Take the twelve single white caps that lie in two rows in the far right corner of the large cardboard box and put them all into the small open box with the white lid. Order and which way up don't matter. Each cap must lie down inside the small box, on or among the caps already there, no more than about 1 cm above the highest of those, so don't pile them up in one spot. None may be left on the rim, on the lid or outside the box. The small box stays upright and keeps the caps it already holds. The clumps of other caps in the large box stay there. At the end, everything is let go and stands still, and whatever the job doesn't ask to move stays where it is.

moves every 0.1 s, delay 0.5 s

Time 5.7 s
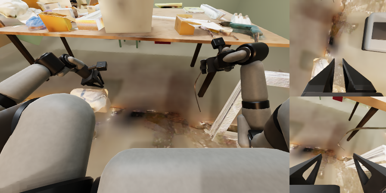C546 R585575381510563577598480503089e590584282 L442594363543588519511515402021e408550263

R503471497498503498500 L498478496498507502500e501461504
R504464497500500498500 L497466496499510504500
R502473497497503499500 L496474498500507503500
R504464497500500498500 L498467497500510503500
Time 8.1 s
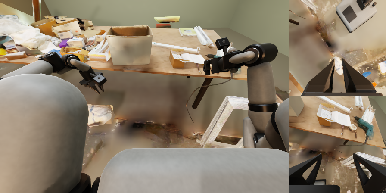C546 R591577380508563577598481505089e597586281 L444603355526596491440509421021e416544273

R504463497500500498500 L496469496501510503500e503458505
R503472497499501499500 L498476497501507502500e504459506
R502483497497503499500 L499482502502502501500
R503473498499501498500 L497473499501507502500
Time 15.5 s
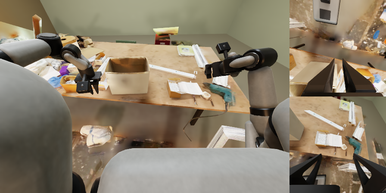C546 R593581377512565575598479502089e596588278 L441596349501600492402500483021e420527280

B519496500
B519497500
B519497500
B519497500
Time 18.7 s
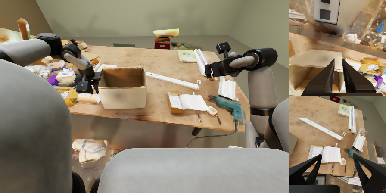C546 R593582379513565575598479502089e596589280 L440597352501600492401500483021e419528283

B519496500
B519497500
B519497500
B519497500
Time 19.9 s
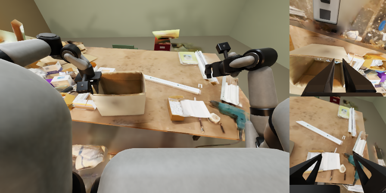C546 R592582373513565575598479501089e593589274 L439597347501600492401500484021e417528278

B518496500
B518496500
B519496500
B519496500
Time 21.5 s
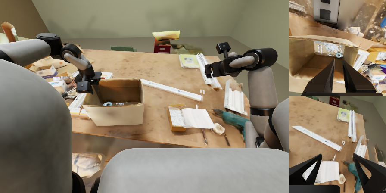C547 R591583376513565575598479502089e593590277 L438598349501600492401500483021e417529280

B519496500
B519496500
B519496500
B519496500
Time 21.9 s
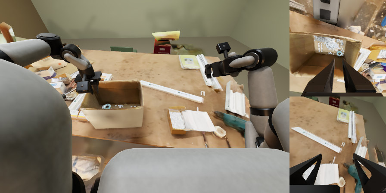C546 R591581377512565575598479502089e594588278 L438596348501600492402500482021e417527279

B519496500
B519496500
B518497500
B518497500
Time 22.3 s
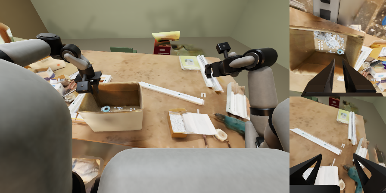C546 R593582377512565575598479502089e596589278 L440597349501600492402500483021e420527280

B518497500
B519496500
B519496500
B519496500
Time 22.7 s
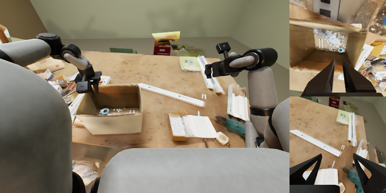C546 R590581376512565575598479502089e593588277 L437596348501600492402500483021e417527279

B519496500
B519496500
B519497500
B519497500
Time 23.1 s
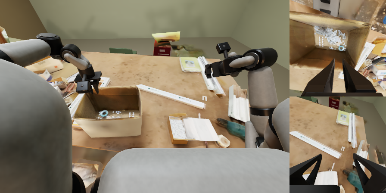C546 R593580377513565575598479502089e596586278 L440594349501600492401500483021e419525280

B519497500
B519496500
B519496500
B519496500
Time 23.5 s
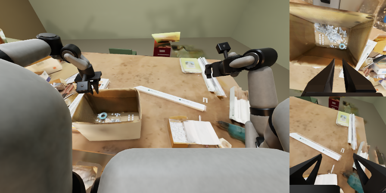C546 R591582378513565575598479502089e593588279 L438596350501600492401500483021e417527282

B519496500
B514497500
B509498500
hold
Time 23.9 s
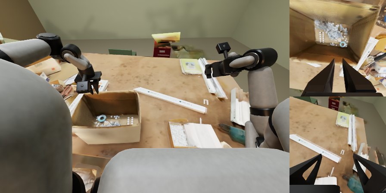C546 R595586376512565575598479502089e598592277 L442600348501600492402500482021e421531279

hold
hold
hold
L512506493497501500500
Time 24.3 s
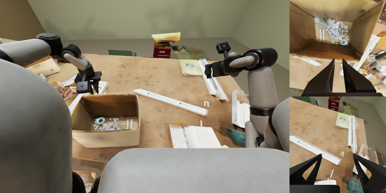C546 R592579375513565575598479501089e594585276 L439593348501600492401500484021e418524279

L524513486495502500500
L522511488496503499500
L522509489496503499500
L525513486494503500500
L526515484494503500500
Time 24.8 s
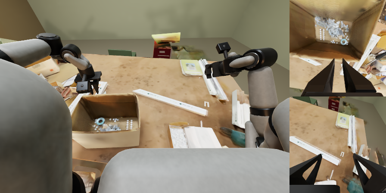C546 R596577377513565575598479501089e598584278 L444592349501600491401500483021e422523281

L528514486494503499500
L528515485494503499500e508500509
L527516484494503499500e509500510
L526516489496503499500
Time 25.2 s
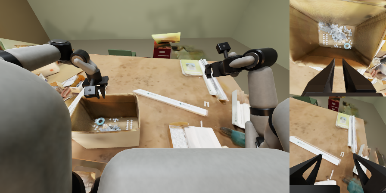C546 R596577377513565575598479501089e598584278 L453598344501599484401499487021e423524282

L524517493497502499500
L522521490496503499500
L519529488495503499500
L514533492497501500500
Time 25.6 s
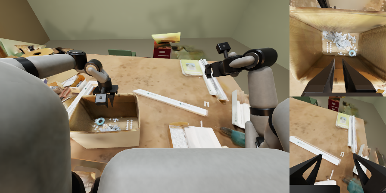C546 R596577377513565575598479501089e598584278 L464606335501596473400499492021e425526285

L512532494498500500500
L507533496
L505535498
L504533500
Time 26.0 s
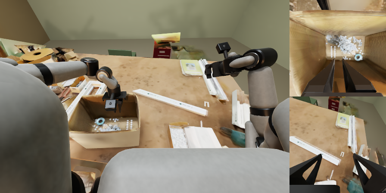C546 R596577377513565575598479501089e598584278 L472613334501595470400499496021e428530288

L505533500
L505534501
L504532499
L504529498
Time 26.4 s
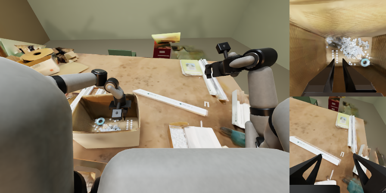C546 R596577377513565575598479501089e598584278 L474627332500595468400498496021e430539291

L504525499
L504521499
L504517498
L503514500
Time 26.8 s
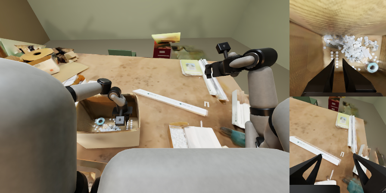C546 R596577377513565575598479501089e598584278 L475640332500595469400498495021e432548293

L503511500
L502509499
L502507499
L501507500
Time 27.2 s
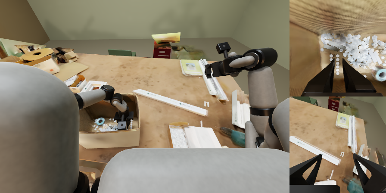C546 R596577377513565575598479501089e598584278 L476649332500595468400498495021e435555293

L502507500
L502507500
L502504500
L502501500
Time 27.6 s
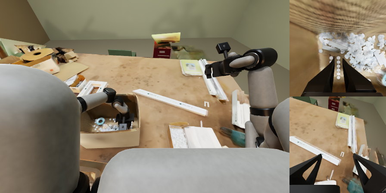C546 R596577377513565575598479501089e598584278 L476653332500595468400498495021e437558294

hold
hold
hold
L500503500
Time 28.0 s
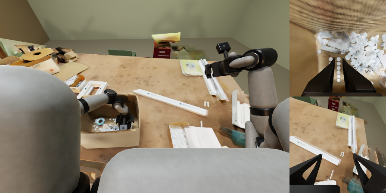C546 R596577377513565575598479501089e598584278 L476656332500595468400498495021e438560294

L500506499
L500505499
L500505499
L500506500
L500505499
L500503498
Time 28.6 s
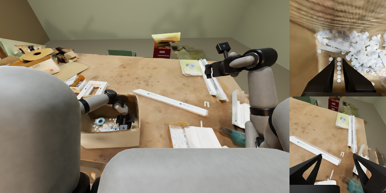C546 R596577377513565575598479501089e598584278 L476657332500595469400499495021e438561294

L500502500
L500502501
L500502500
L501502500
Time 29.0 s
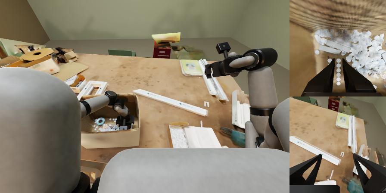C546 R596577377513565575598479501089e598584278 L476659332500595468400499495021e439563294

L500502500
L500500500
hold
hold
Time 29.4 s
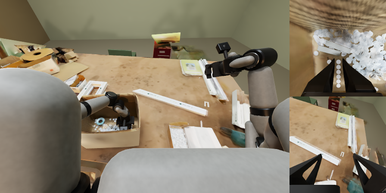C546 R596577377513565575598479501089e598584278 L476660332500595468400499496021e440563294

hold
hold
L500501500
L500501500500500500495
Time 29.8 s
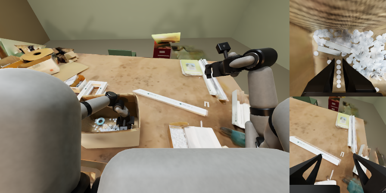C546 R596577377513565575598479501089e598584278 L476660332500595468400499496021e440564294

L500501500500500500495
L500501500500500500490
L500501499500500500491
L500501499500500500493
L500501499500500500494
L500501499500500500495
L500501499500500500495
L500501499500500500505
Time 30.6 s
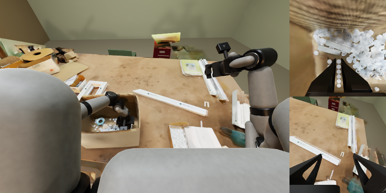C546 R596577377513565575598479501089e598584278 L476660332501595469400499496011e440564294

hold
hold
hold
L498483499
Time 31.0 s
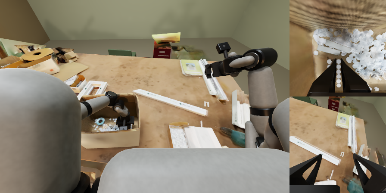C546 R596577377513565575598479501089e598584278 L476660332501595469400499496011e440564294

L496466498
L493450501
L490443507
L491442505
L493444503
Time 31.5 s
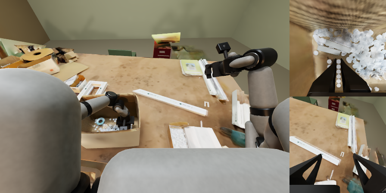C546 R596577377513565575598479501089e598584278 L477659331502595468400501495011e438561294

L495444502
L496443502
L501444500
L507446499
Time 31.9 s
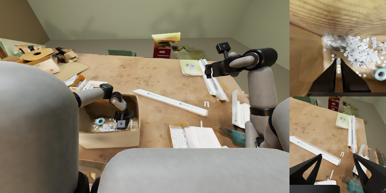C546 R596577377513565575598479501089e598584278 L476639331503595468400501495011e432549292

L519451495502501501500
L528456492503501501500
L531470490503502501500
L531481490502502501500e509480503
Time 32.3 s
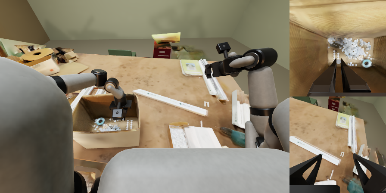C546 R596577377513565575598479501089e598584278 L476617331502595468400501495011e429534290

L529487490501501501500e511483505
L535489490502502500500
L537491492503502499500
L536495489502502499500
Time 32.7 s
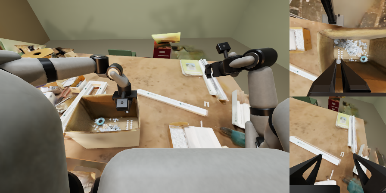C546 R596577377513565575598479501089e598584278 L486601329502596471400501496011e429523288

L535498487502502500500
L536498489503502500500
L535498489503502500500
L534501490502502500500e519498514
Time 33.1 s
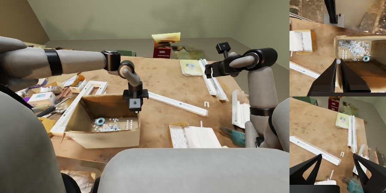C546 R596577377513565575598479501089e598584278 L499598325501596473400500496011e433520291

L535504490502502500500e521499515
L535504491502502500500
L533509493502502500500
L532515493502502500500
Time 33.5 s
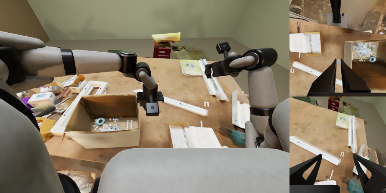C546 R596577377513565575598479501089e598584278 L513598321501597476400500497011e438520295

L530518493
L527521494
L526525497501501500500
L524527497
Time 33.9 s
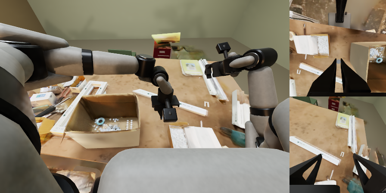C546 R596577377513565575598479501089e598584278 L527600317500598479400500499011e446523301

L521529498
L518531500
L515532500
L513529500
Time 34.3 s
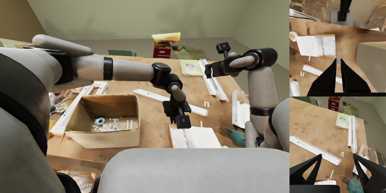C546 R596577377513565575598479501089e598584278 L538609316500598481400500499011e454529306

L511525501
L508522500
L507517499
L506513498
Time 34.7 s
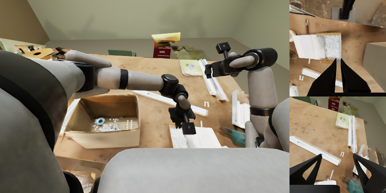C546 R596577377513565575598479501089e598584278 L545621317500598481400500499011e462538309

L504511499
L503509498
L502508499
L502507499
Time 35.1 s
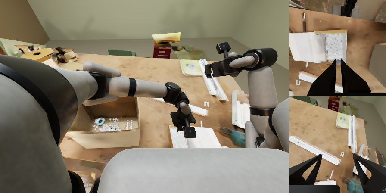C546 R596577377513565575598479501089e598584278 L549630318500598481400500499011e467544310

L502507499
L502507499
L501506498
L500503498
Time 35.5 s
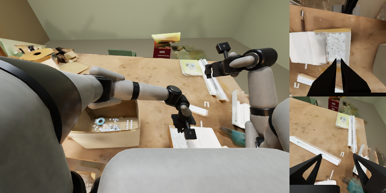C546 R596577377513565575598479501089e598584278 L551634319500598480400500499011e470547310

L499501498
hold
hold
L498506485
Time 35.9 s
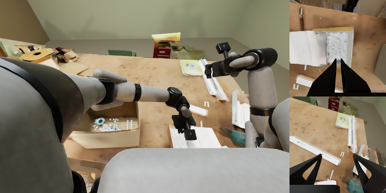C546 R596577377513565575598479501089e598584278 L551637319500598480400500499011e471549309

L496512474501500500500
L498508477
L497506484
L497506485500498500500
L497507481
L498504488
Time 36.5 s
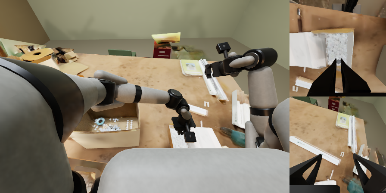C546 R596577377513565575598479501089e598584278 L551639314500598481400500500011e471550309

L499504494
L499506495
L498508493
L499505496
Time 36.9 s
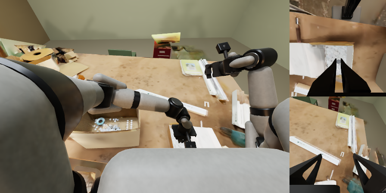C546 R596577377513565575598479501089e598584278 L550643307500598481400500499011e469552308

L500504499
L499506500
L499508500
L500507499
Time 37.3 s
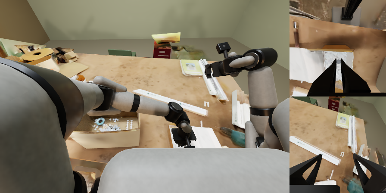C546 R596577377513565575598479501089e598584278 L549645304500598480400500499011e469553308

L500504500
L500501499500499500514
L500500500500499501511
L500500499500500500507
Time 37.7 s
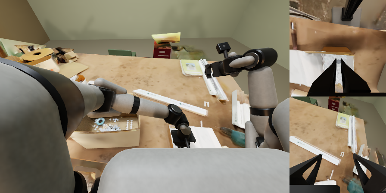C546 R596577377513565575598479501089e598584278 L549647304500598480400500498011e469555307

hold
hold
hold
hold
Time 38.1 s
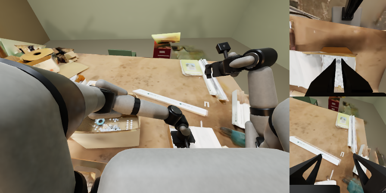C546 R596577377513565575598479501089e598584278 L550648304501598480400500498021e469555307

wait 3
L495481502
L492463504
L488449509501499501526
L486445515501498501526
L485444514501499501515
L484445513
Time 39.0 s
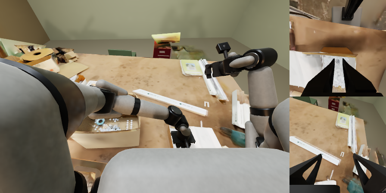C546 R596577377513565575598479501089e598584278 L549647303501598480400501498021e468553307

L479447511
L475449513
L465455517499499501500
L460460518
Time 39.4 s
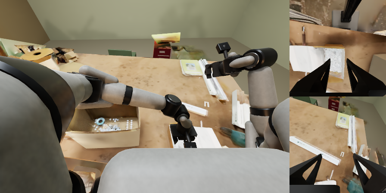C546 R596577377513565575598479501089e598584278 L545627305501598480400501497047e460541307

L459473518499499501500
L463481514
L466485513498500500500
L465488514
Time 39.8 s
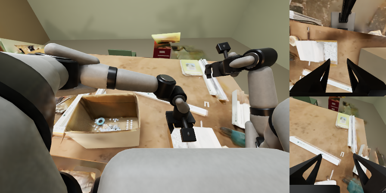C546 R596577377513565575598479501089e598584278 L536608309501598479400501498047e451529304

L465492516499499501500
L463495516498498501500
L464494515
L464495514498499500500
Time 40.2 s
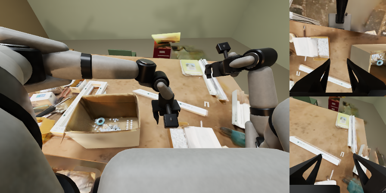C546 R596577377513565575598479501089e598584278 L521600314501597476400501498047e441521297

L464497514
L464500514498499500500
L464503513
L465504513498499500500
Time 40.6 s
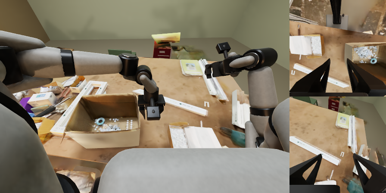C546 R596577377513565575598479501089e598584278 L507598320501597474400500498047e435519292

L468511513
L471517512498499501500e500507503
L473521510e502509505
L482525508
